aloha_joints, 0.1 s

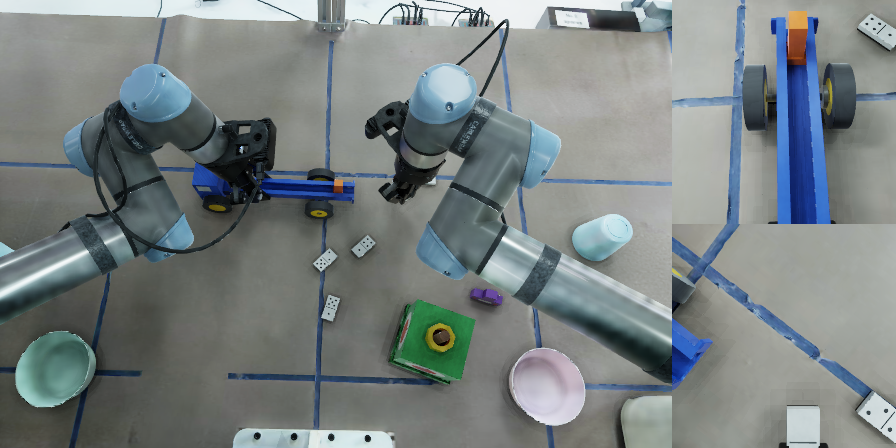R joints 39 -49 78 -82 116 22, 540 -156 48, 0 -1 -100, 61 -80 0, 21. L joints -41 -131 -68 -132 -126 20, 549 115 42, 0 -35 -94, -100 1 -1, 33. Camera 195 -22 807, 35 0 -94, 2 -100 1
[-0.714, -2.293, -1.183, -2.296, -2.194, 0.342, 0.38, 0.685, -0.847, 1.367, -1.439, 2.020, 0.388, 0.24]

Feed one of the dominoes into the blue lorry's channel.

[-0.714, -2.293, -1.183, -2.296, -2.194, 0.342, 0.00, 0.677, -0.808, 1.338, -1.445, 2.016, 0.013, 0.00]
